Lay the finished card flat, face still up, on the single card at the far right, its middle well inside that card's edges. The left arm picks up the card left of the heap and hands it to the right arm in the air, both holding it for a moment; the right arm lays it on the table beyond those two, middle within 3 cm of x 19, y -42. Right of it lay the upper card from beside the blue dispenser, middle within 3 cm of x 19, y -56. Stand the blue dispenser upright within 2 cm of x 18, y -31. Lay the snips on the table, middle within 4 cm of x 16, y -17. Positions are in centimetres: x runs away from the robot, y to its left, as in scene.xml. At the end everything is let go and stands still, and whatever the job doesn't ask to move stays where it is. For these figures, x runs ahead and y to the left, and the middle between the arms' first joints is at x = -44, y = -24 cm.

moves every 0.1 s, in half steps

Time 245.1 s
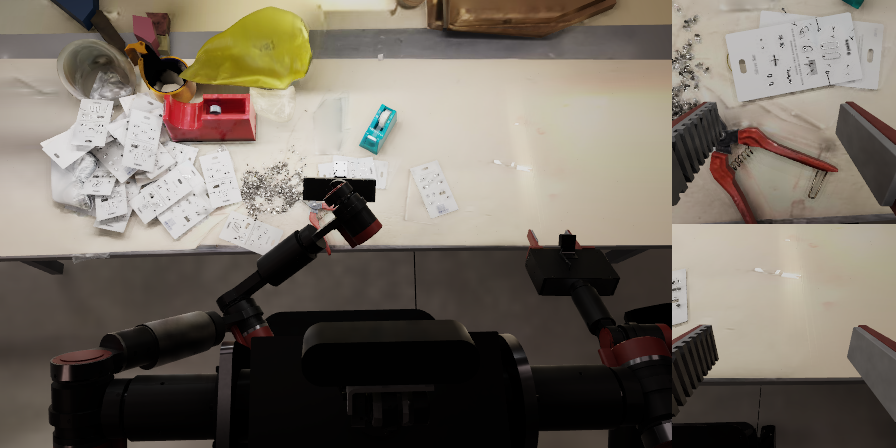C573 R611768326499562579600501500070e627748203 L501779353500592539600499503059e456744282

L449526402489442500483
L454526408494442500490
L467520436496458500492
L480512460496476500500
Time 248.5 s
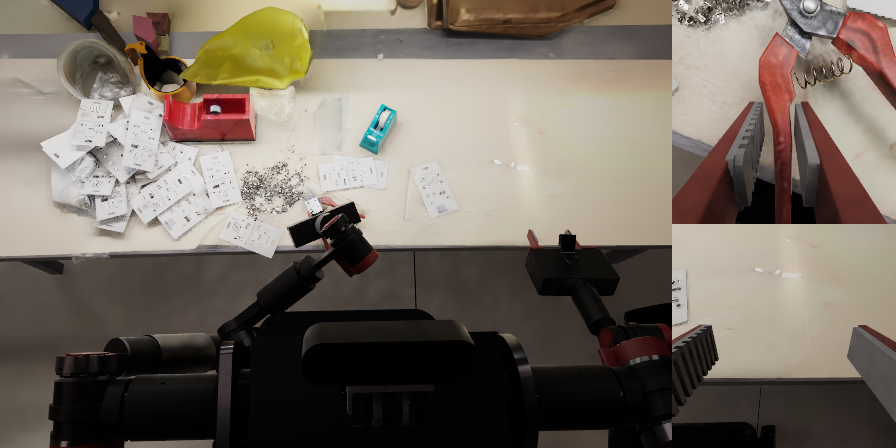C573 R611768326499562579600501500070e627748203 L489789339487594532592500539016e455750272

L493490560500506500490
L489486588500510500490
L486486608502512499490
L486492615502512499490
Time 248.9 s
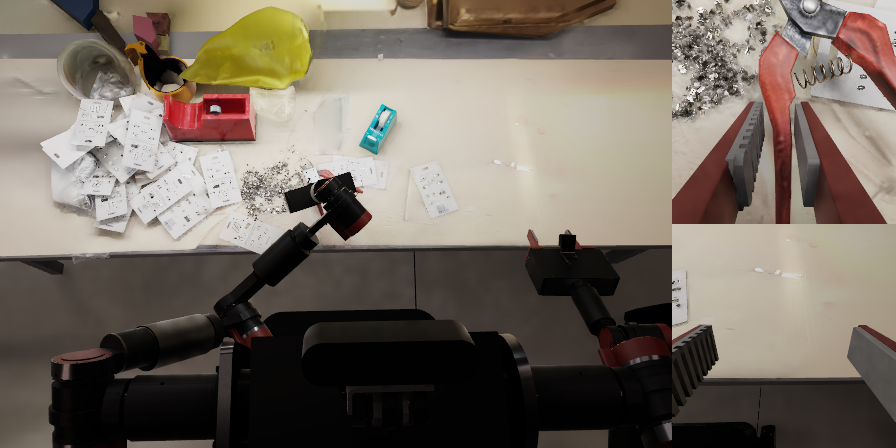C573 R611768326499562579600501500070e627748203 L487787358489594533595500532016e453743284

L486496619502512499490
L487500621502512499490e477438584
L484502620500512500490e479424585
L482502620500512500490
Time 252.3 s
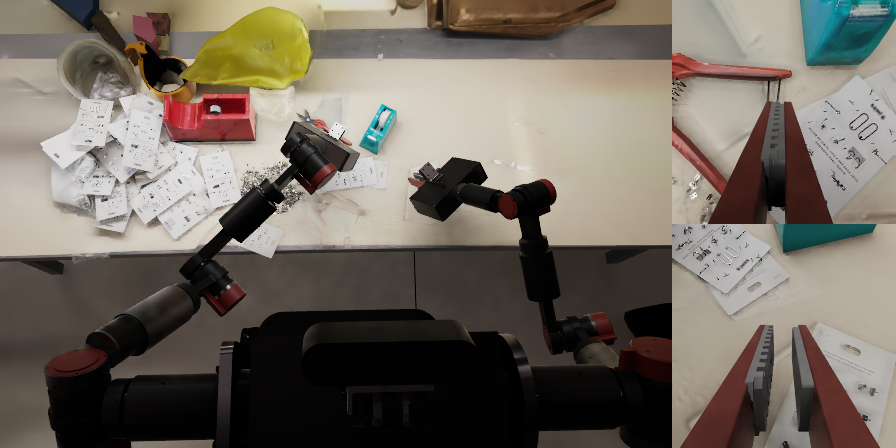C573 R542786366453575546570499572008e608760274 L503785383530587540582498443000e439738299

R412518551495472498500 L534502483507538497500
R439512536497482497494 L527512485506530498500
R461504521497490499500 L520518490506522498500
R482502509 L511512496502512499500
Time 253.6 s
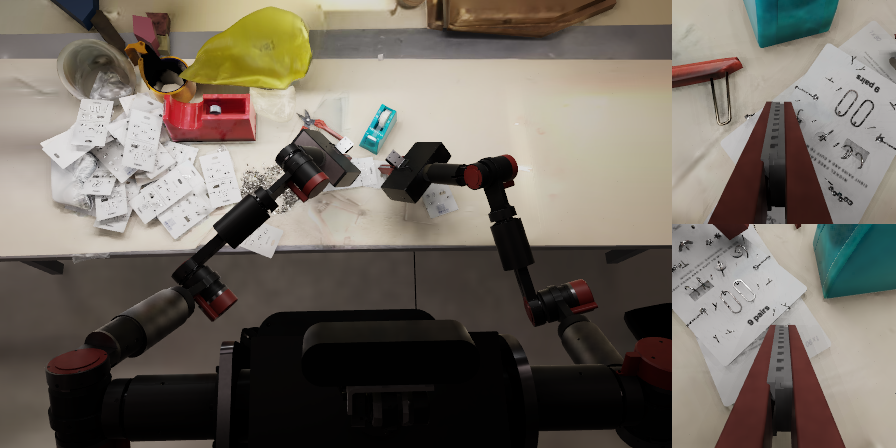C573 R527795374449577538560501580000e599754285 L507794380539584536568499427000e435741297

R496522501 L497524499
R500512500 L501510487
L501504470
L500506449
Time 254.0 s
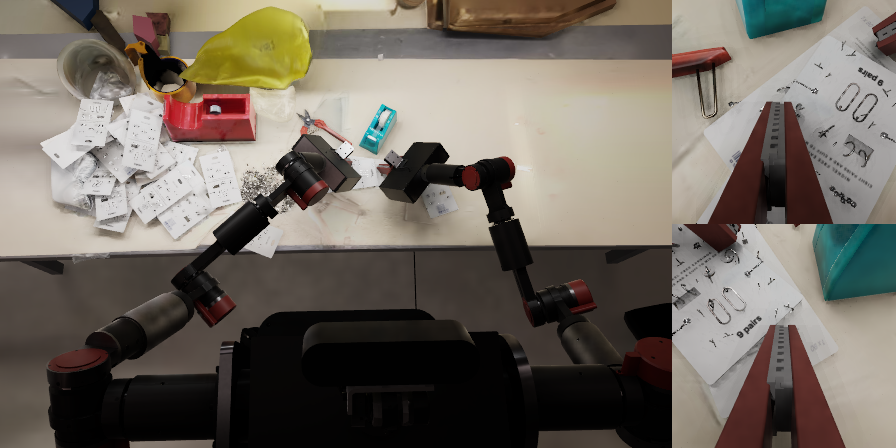C573 R527796375448576539560500580000e598755285 L507795377540584538568500427000e434744294

L500506434
L500508427
L498508428
L500510427
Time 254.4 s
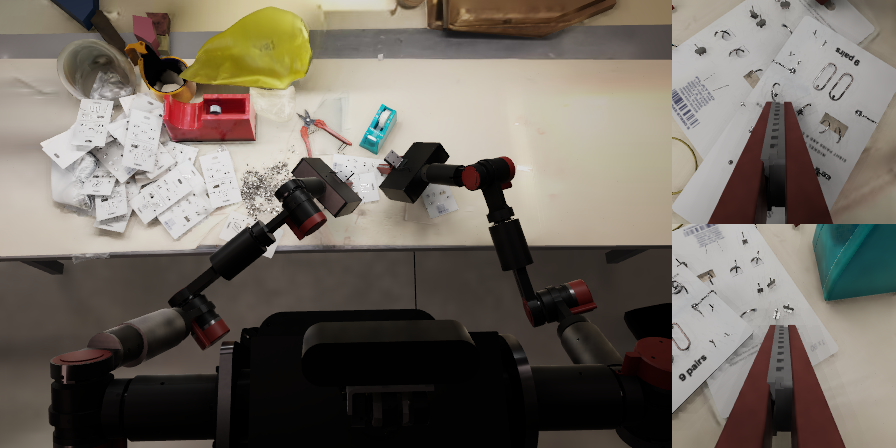C573 R527796375448576539560500580000e598755285 L508795363540583538568500427000e431752285

L499512425
L504508426e505532440
L506508427e513530435
L509508424
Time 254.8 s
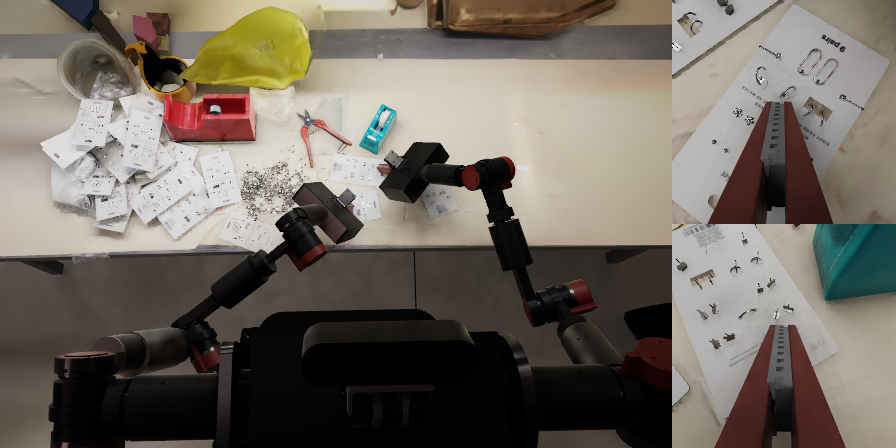C573 R527796375448576539560500580000e598755285 L508796350540583538568501427000e432757275

L510506425
L510506425
L509506428e521518427
L508504443e527514430
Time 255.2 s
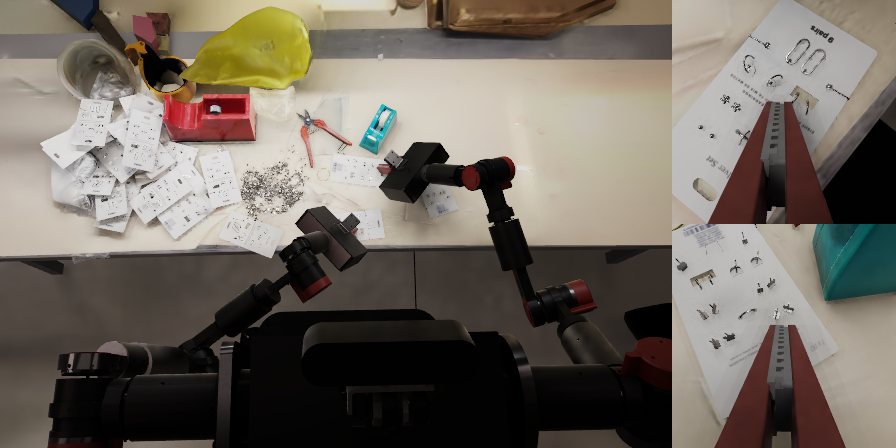C573 R527796375448576539560500580000e598755285 L511796335540583538568501427000e434761262

L506506455
L503504475
L500504489e505502485
L498504494e505500490
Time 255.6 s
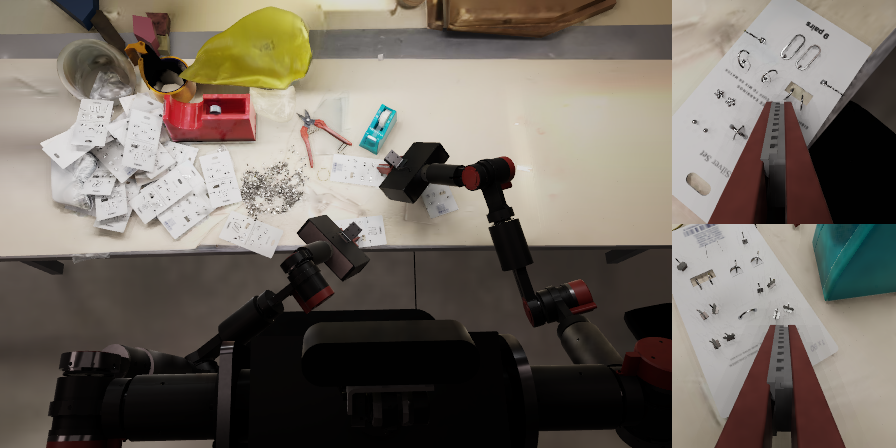C573 R527796375448576539560500580000e598755285 L511796331540583538569500427000e436762257

L500504494
L499504496
L499504496
L499504496
L499504496
L499504496
L499504496
L500504496
L500504496
L499504496
L499504496
R501490497 L497492499
R501478497 L496480501
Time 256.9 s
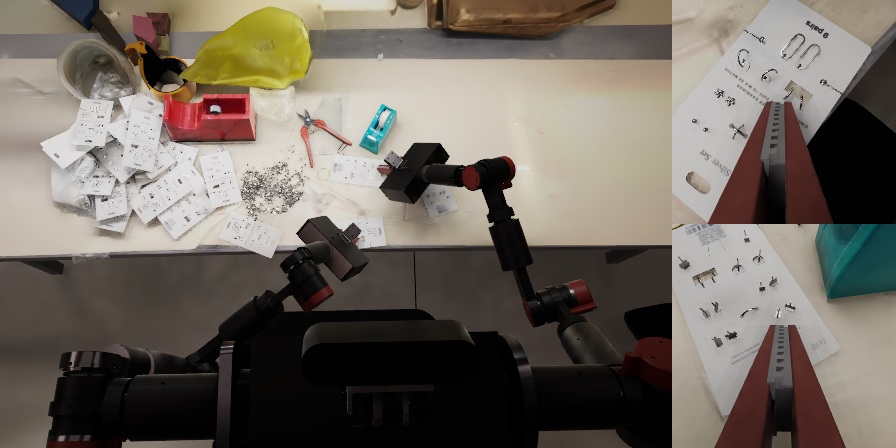C573 R527795374449577538560500580000e599755285 L511796330539584537568500427000e436762257

R511466485 L482458503501502502500e519496495
R520458475502498499500 L467440504e519496493
R516464457510494494514 L449450496513516506500
R508470443520490490509 L436466488527534513500
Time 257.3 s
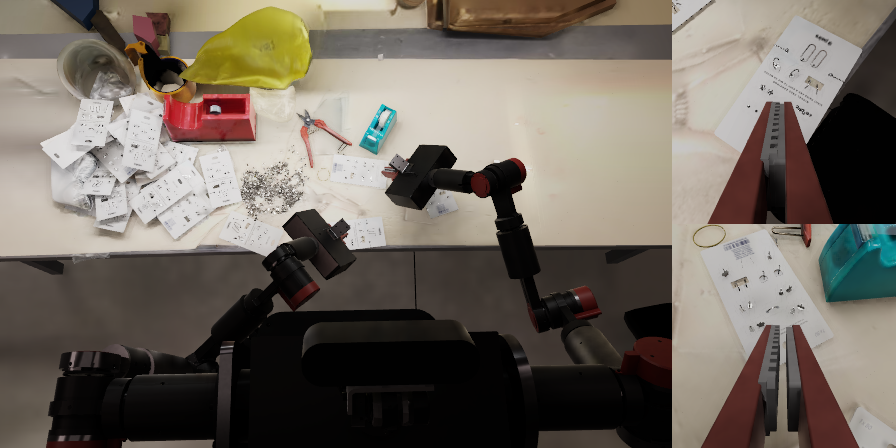C573 R529786367449575541557494582007e602757281 L502785330540583539561508421000e434762256

R496482429528484485520 L428480485533544519500
R489486421535480480514 L427482483536548521500e411512474
R485488416537478479523 L424484482536548521500e413508463
R485488418539478479515 L426484479535546519500
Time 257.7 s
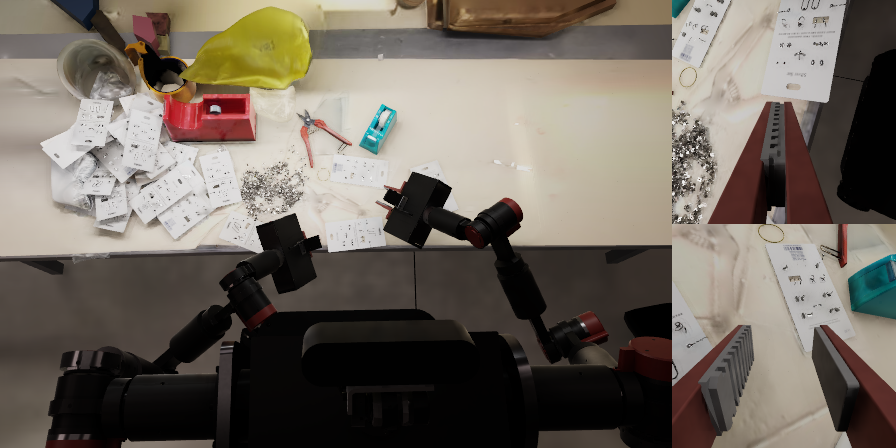C573 R526783351452570553542465584035e607762267 L487781327543577546527538411000e414764252

R485490418539478479523 L428488480536540522500
R485488418537478479516 L430494480537534524500e410490445
R479494422537478479523 L436504479541522527514e443490402
R472500427537478479515 L440512478542510527511
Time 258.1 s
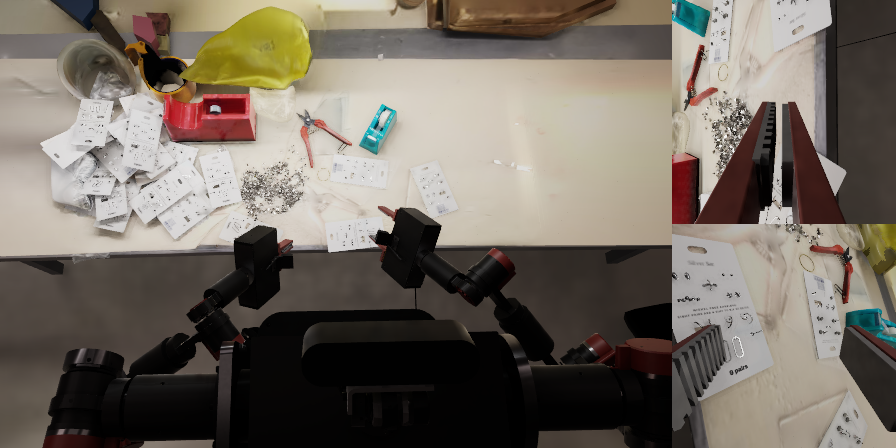C573 R522780334453560564521437575065e613764254 L473780323540569560500566424008e397762237

R461510438535480480508 L447522473546498530524
R451518446534482483500 L451528474548488531516e511466329
R443526451532482483500 L461530470545484528521e543458327
R435530454530482482500 L463532471542480525513
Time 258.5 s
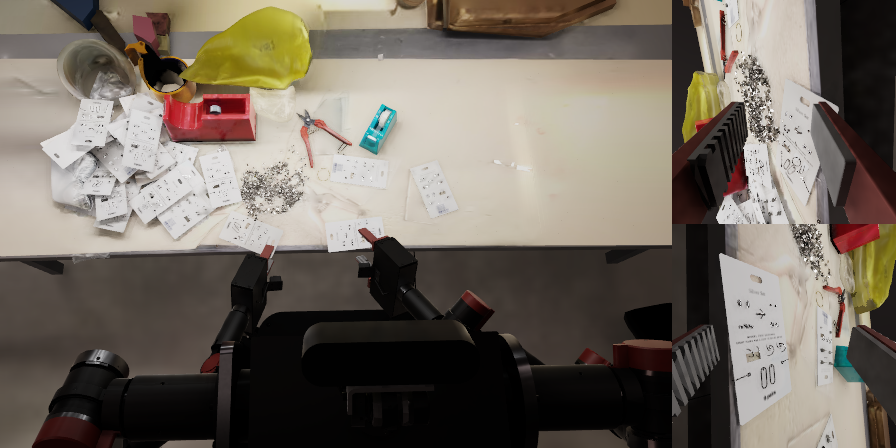C573 R512785324451550572502419558069e613765245 L463785319520550584490586451037e397755208

R449524468523486487500 L475522480531488518510
R464516478516490492500 L488512485518494514505
R483508489509494496500 L494504496509496507500
Re494500485
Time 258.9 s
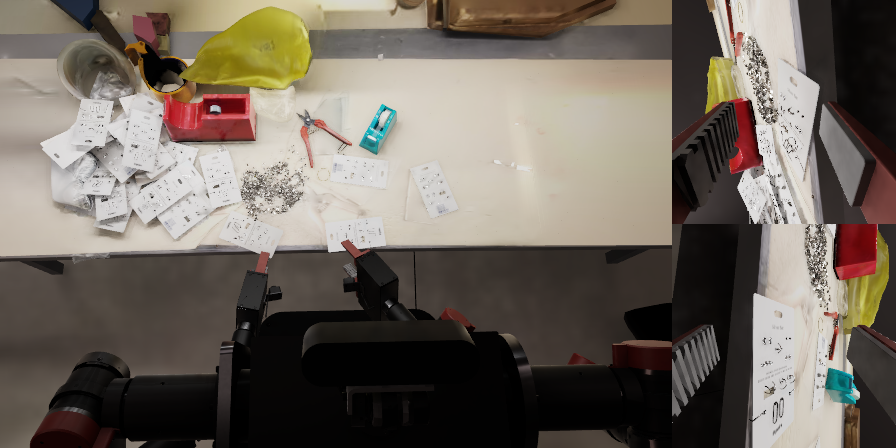C573 R506788319449545573494413549069e610765242 L460788316512541590485591461044e400752200

Re493500488
hold
hold
hold
R496510506
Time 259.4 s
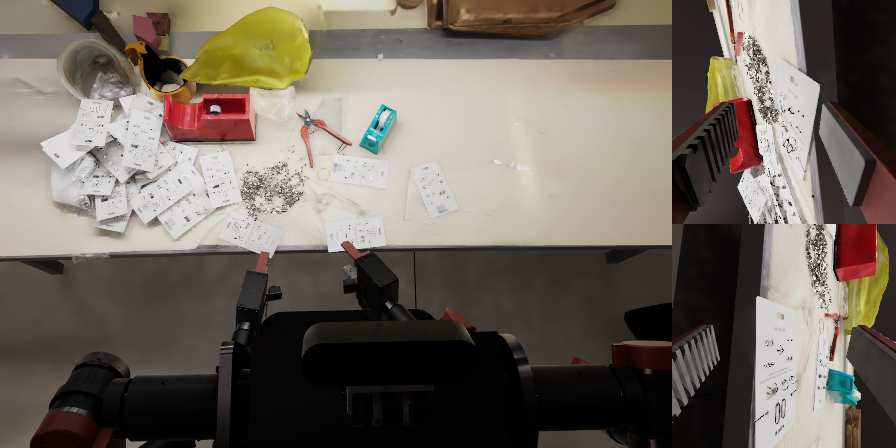C573 R505789319449545573494413549069e609765241 L460788316512541590485591461044e400752200

R490520512
R481540522
R473556530e466500500
R473556530e463500497
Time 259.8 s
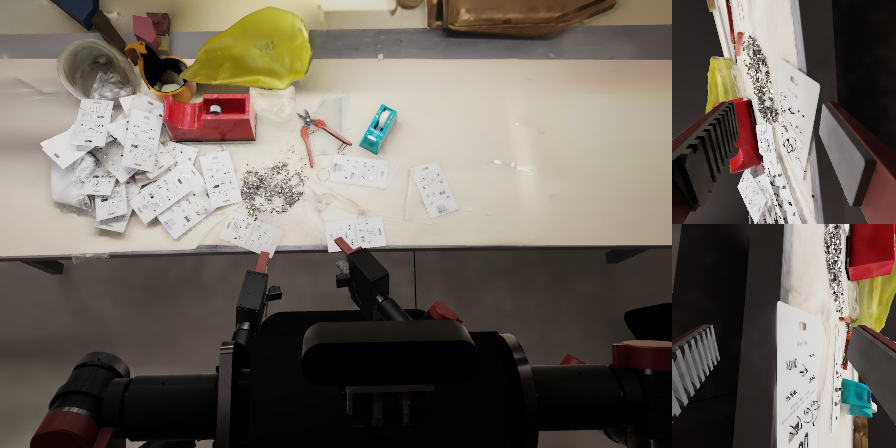C573 R501798324449545573494413549069e605765242 L460788316512541590485591461044e400752200

R476554526
R485540517
R494528507
R498512490
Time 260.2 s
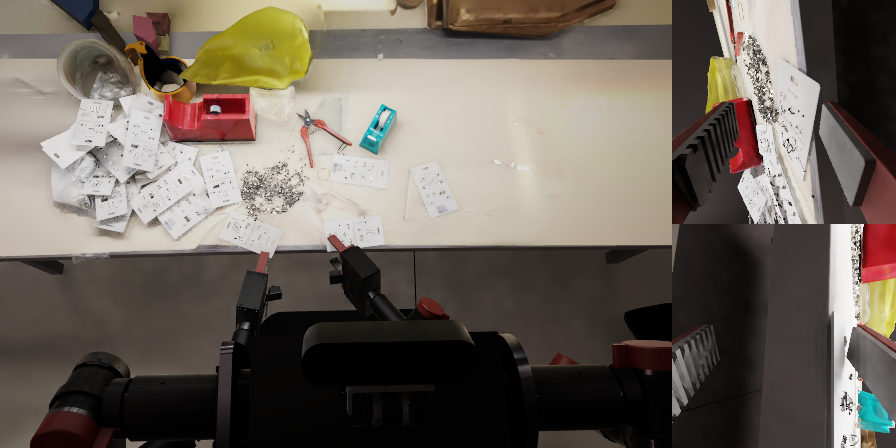C573 R498804327448544573494413548069e601765242 L460788316512541590485591461044e400752200

R501504476
R501502470e494496462
R501502470e493496460
R502490482
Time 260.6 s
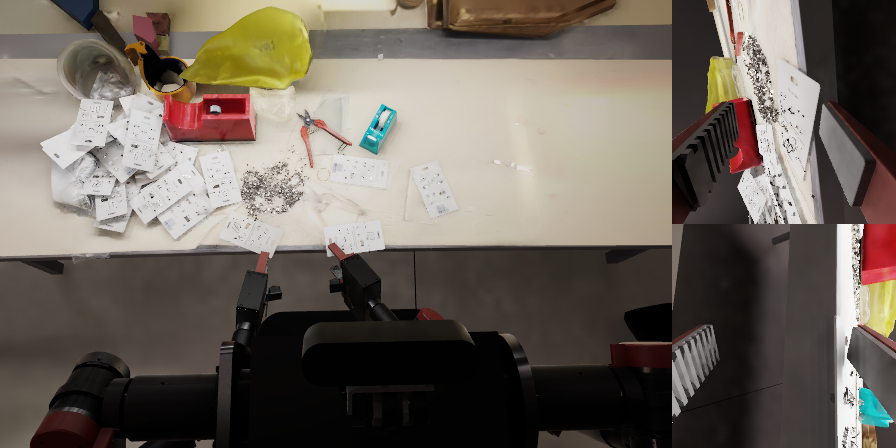C573 R498804322449544573495413549070e601765236 L460788316512541590485591461044e400752200

R503478497
R515464499498502501490
R528454496500502500490
R526460496500500500490
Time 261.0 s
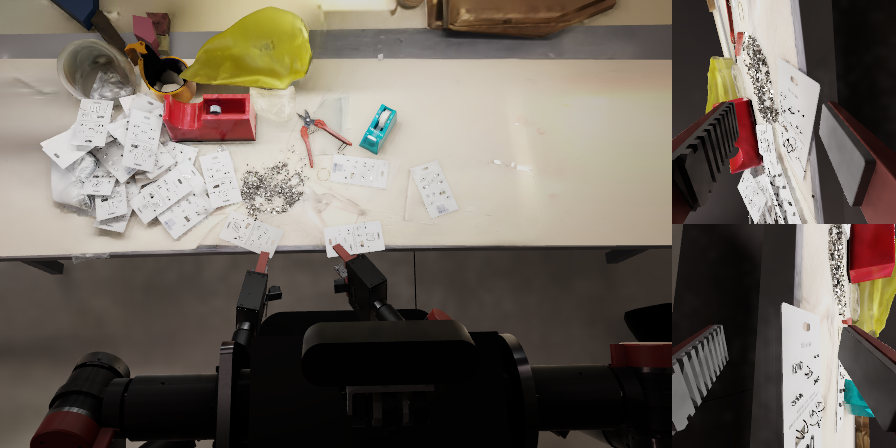C573 R501796321449545573495413549058e604765236 L460788316512541590485591461044e400752200

R520472497500500500495
R512486498
R504498500
hold
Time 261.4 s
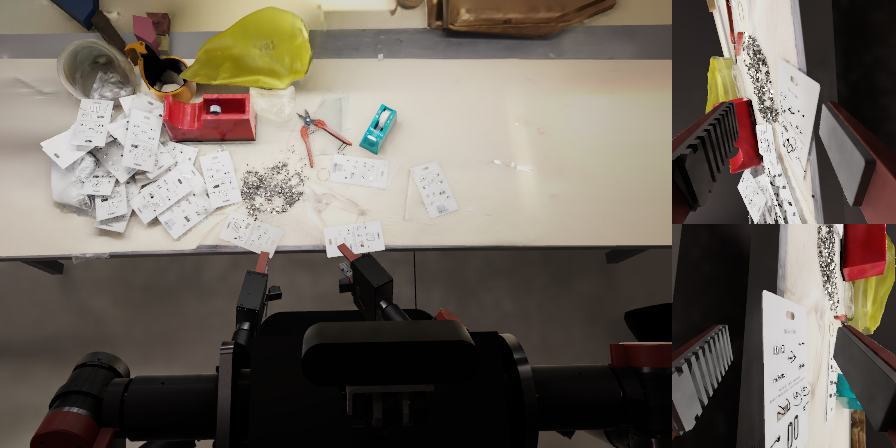C573 R503794320449544573495413549055e606765236 L460788316512541590485591461044e400752200

hold
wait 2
R493504503499500498495
R485508506499500498495
R476512511500498500487
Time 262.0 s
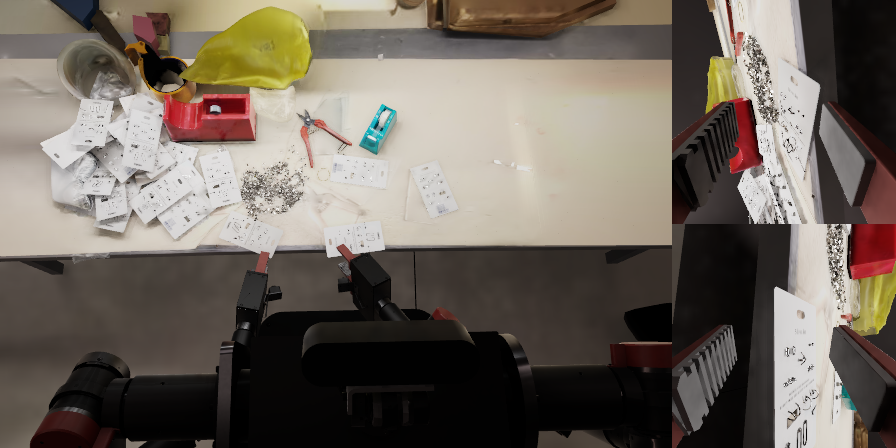C573 R503796322450546573493414550047e604765236 L460788316512541590485591461044e400752200

R472514515500498500490
R475512514499500498491
R480510510500500500495
R489498504500500500489
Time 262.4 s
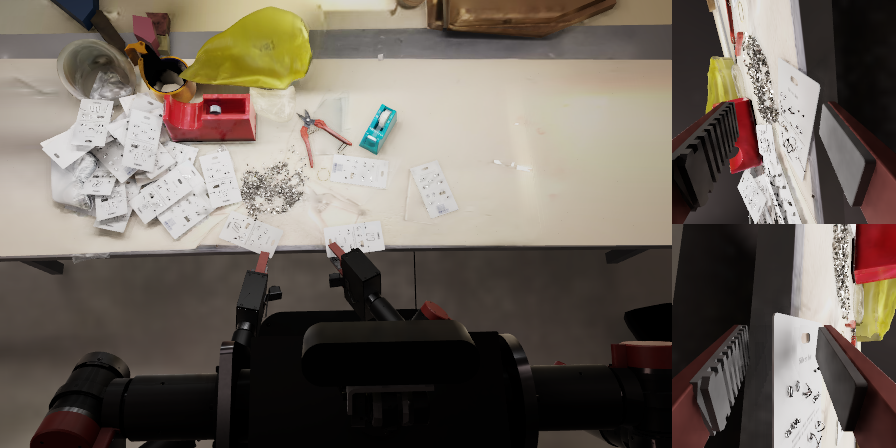C573 R498798324450546573493414550033e600765239 L460788316512541590485591461044e400752200

R496486501500500500492
R499478503500500500487
R501478502500500500490
R501478502500500500487e496500495
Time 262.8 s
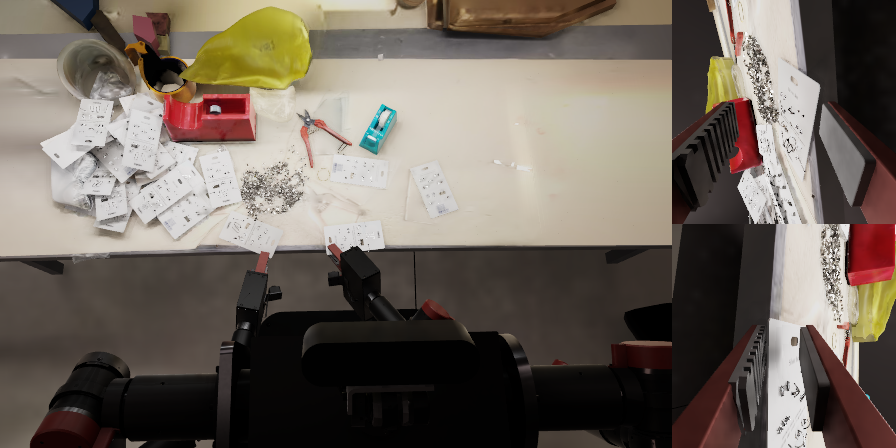C573 R498794324450546573493414550015e600765240 L460788316512541590485591461044e400752200

R499478503500500500491
R499480503500500500487
R499480503500500500492
R500490500
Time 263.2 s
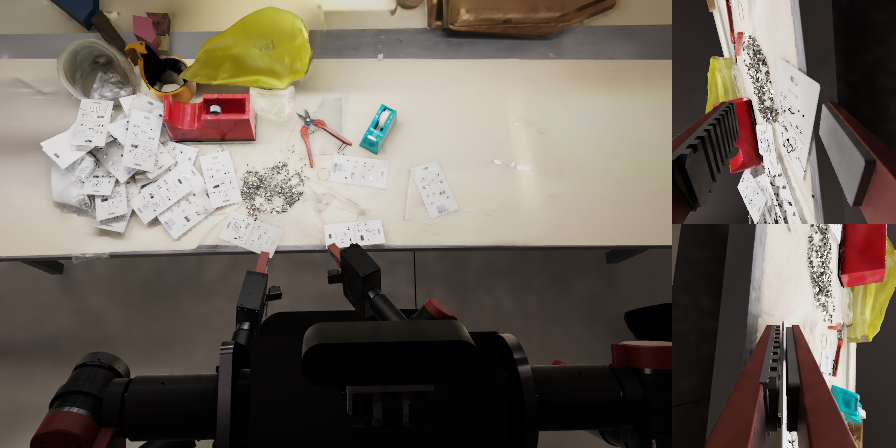C573 R497790325450546573493414550003e599765240 L460788316512541590485591461044e400752200

hold
R500484500
R500470500
R500464500
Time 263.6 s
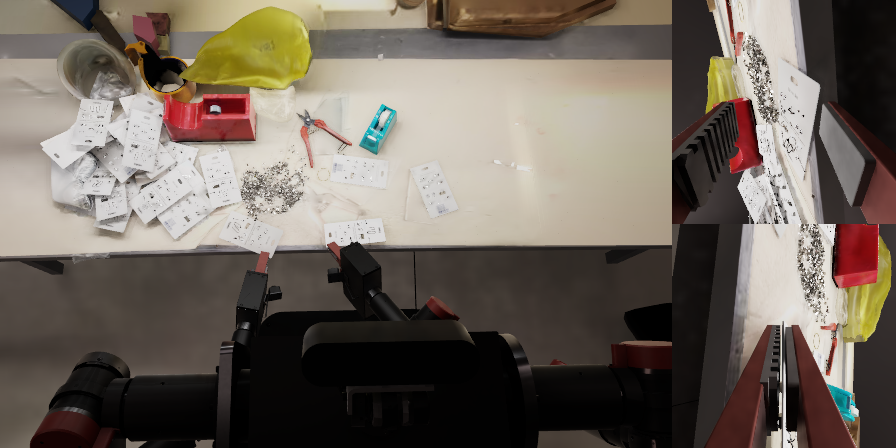C573 R498786324450546573493414550002e598765240 L460788316512541590485591461044e400752200

R500464500
R498480501
R498494501
R500500500
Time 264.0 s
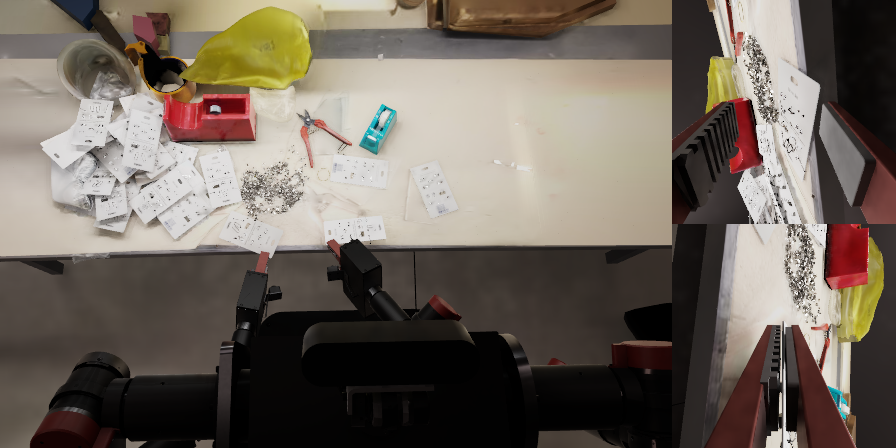C573 R497783325449546573493414550002e598765241 L460788316512541590485591461044e400752200

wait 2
R511498511
R521496520500504500498
R545494545500510500498
R565492563498512501498
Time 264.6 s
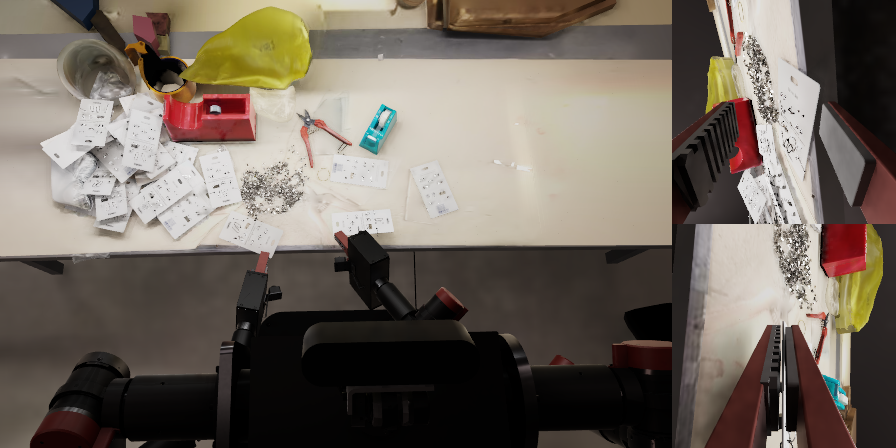C573 R503781331452546575496414551002e600765244 L460788316512541590485591461044e400752200

R579488577498516501498
R583488582497516499498
R586488585497516499498
R586488585498516501498
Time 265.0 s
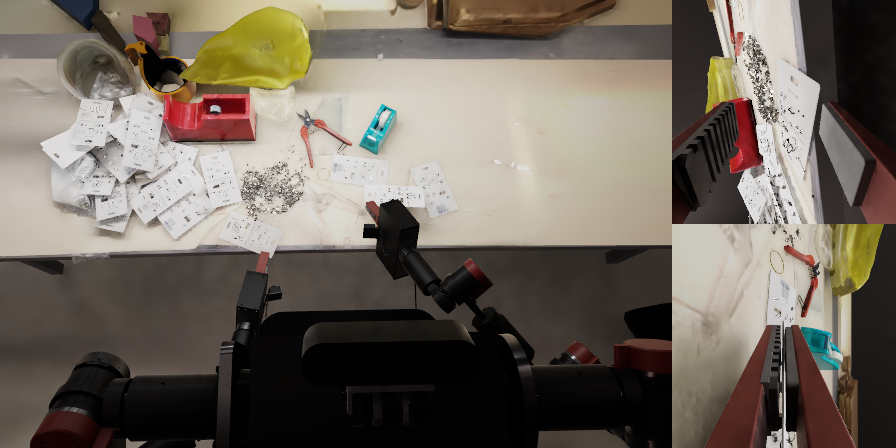C573 R521779348461548579502415552002e606765252 L460788316512541590485591461044e400752200

R586492585498518501498
R586494585497518499498
R586496585497516499498
R586498585498516501498
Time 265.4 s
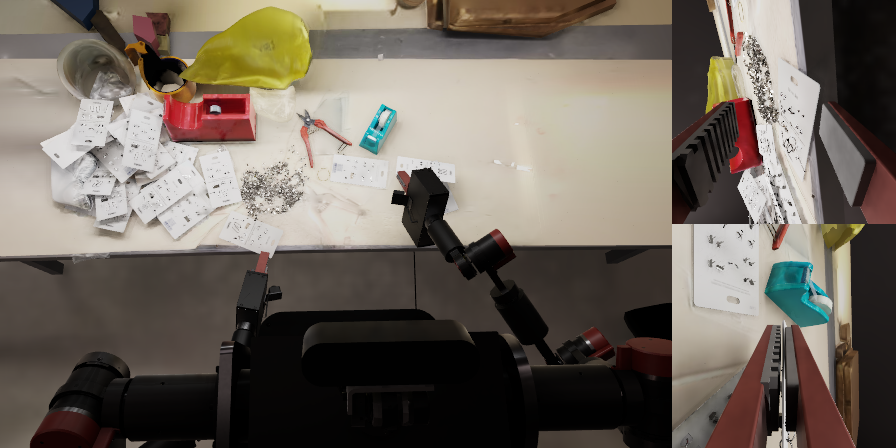C573 R539778366472550582508416554002e611764261 L460788316512541590485591461044e400752200

R588500584498516501498
R588502584496516501498
R586502585498518501498
R586504585498518501498
